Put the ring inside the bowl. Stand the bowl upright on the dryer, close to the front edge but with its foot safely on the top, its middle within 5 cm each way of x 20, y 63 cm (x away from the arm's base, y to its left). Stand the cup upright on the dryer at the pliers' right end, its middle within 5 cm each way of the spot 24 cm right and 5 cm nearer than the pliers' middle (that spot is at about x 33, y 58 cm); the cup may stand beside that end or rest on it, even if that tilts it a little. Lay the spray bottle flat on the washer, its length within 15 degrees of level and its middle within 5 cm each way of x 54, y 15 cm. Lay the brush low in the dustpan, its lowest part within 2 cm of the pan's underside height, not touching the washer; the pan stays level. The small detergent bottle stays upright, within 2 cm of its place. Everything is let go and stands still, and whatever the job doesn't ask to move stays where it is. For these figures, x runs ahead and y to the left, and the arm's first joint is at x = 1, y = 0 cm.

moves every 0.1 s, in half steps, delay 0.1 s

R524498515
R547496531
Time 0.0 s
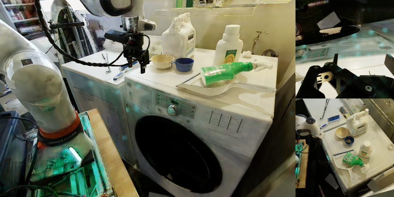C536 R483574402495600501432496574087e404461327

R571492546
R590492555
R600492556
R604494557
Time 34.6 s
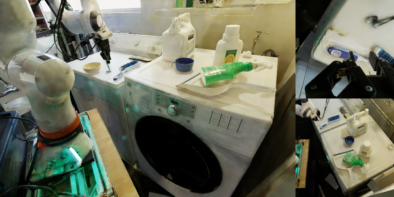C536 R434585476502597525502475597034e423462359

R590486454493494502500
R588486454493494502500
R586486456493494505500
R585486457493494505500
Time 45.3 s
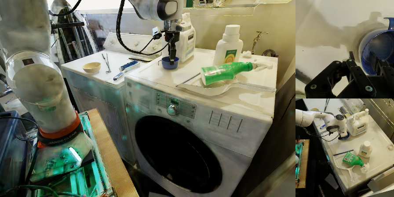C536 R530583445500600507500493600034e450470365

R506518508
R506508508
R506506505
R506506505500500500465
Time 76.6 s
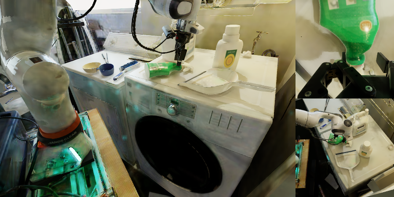C536 R538581444486598512495487599062e454474371

R469422502494490498500
R452446509493476496500
R430476519494464495500
R415500524494456495500
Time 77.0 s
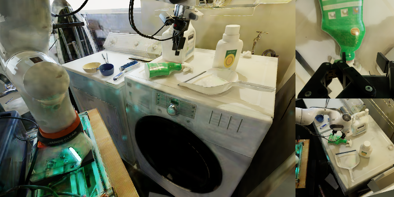C536 R534568446486598512488486598062e450471368

R406516522495454496495
R406520519497452495495
R412520519498452493494
R415518518499452492500
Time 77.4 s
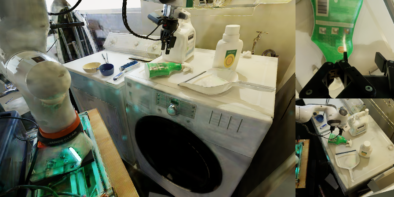C536 R519568452483598509466486593056e446469367

R416516520501454490500
R416516520501454490500
R418516521501454490500
R418516521502452491500
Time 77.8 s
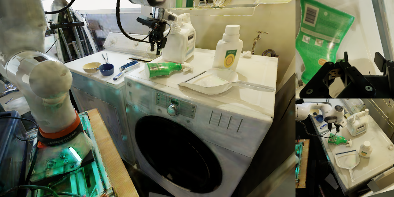C536 R505570458483598506445485582054e442467366

R419518522504452490494
R422518522504452490494
R422522522502452489494
R422522522502452489500
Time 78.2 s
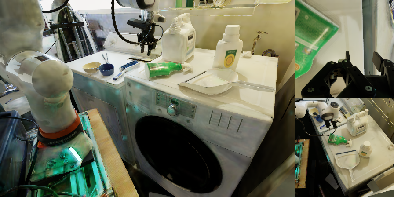C536 R493572462482598505428484568048e439466366

R424526524504452490500
R425528525504452490500
R428532525502462491500
R428534525502474491500
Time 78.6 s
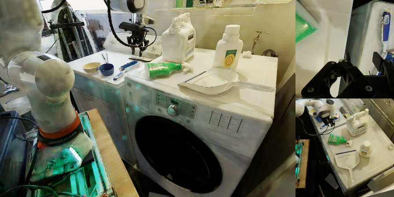C536 R478576468483599503413484546048e436466367

R428538527501484493500
R430544529499492492500
R433548531499496492500
R434554533498502493500
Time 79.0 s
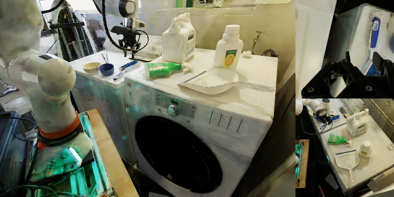C536 R465580472484599503408484537048e434466368

R458544527498504493500
R465544525498504493500
R470540525498504493500
R472540523498504493500
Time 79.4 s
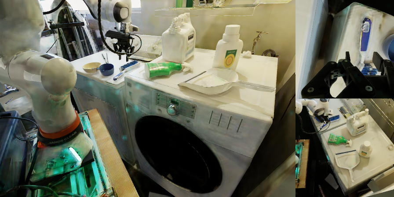C536 R455585475484599502408484536048e433467371

R477534520498506493500
R480532520498506493500
R484530518498506493500
R487528518500504494500
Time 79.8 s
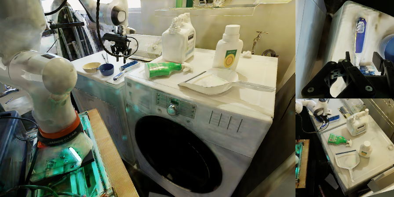C536 R451588477484599502408484536048e433468373

R488526516500504494500
R490524515500504494500
R490524515498504493500
R490524515498504493500
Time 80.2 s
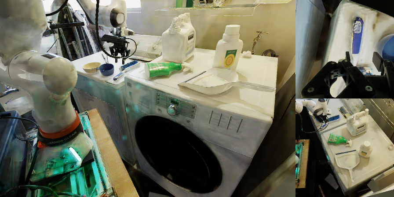C536 R448590478484599502408484536048e432469374

R492522515498504493500
R497520513500506494500
R502516513500506494500
R504514511500506494500
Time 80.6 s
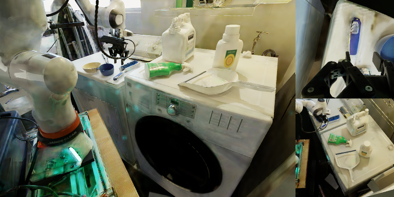C536 R446591479484599502408484536048e432469375

R505514510500504494500
R505512510500504494500
R503512508500504494500
R502508507
